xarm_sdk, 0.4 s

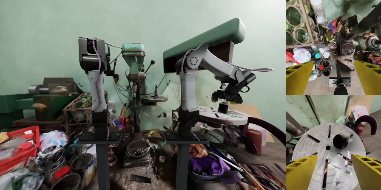R 150 -555 540, 68 -35 -64, -48 -88 -3, 80. L 276 272 680, 46 2 -89, 3 -100 -1, 94. Camera -416 2 655, 99 0 -12, 0 -100 0
right.set_servo_cartesian([149.5, -554.6, 539.5, -177.4, -50.3, -30.6])
right.set_gripper_position(725)
left.set_servo_cartesian([276.2, 271.7, 679.6, -179.3, -27.4, 1.3])
left.set_gripper_position(850)

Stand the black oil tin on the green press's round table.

right.set_servo_cartesian([152.8, -571.9, 533.0, -178.3, -51.1, -29.0])
right.set_gripper_position(729)
